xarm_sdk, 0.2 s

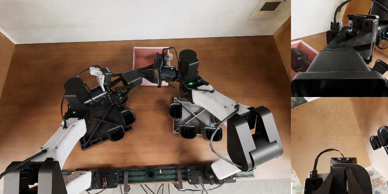R 395 30 242, 21 97 -15, -34 -7 -94, 12. L 354 88 245, 48 -87 -10, -81 -49 32, 75. Camera 66 22 794, 37 -1 -93, -4 -100 -1
right.set_servo_cartesian([395.2, 29.7, 242.0, -99.0, 18.2, -15.2])
right.set_gripper_position(110)
left.set_servo_cartesian([354.0, 88.5, 245.5, 107.9, -70.1, 12.1])
left.set_gripper_position(671)

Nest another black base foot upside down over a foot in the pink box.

right.set_servo_cartesian([395.3, 29.7, 241.3, -98.8, 18.2, -15.2])
right.set_gripper_position(0)
left.set_servo_cartesian([353.7, 88.9, 245.7, 108.4, -70.7, 11.6])
left.set_gripper_position(609)
